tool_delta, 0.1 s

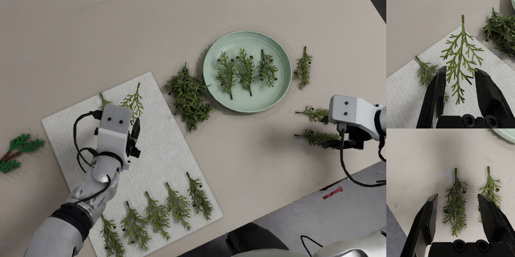R 270 875 260, -63 77 10, 16 1 99, 46. L -131 850 281, 16 52 84, 95 15 -27, 32. Camera 926, 0 96 29, 100 0 0

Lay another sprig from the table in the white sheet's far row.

R497499499500499501501 L490477503518497486468
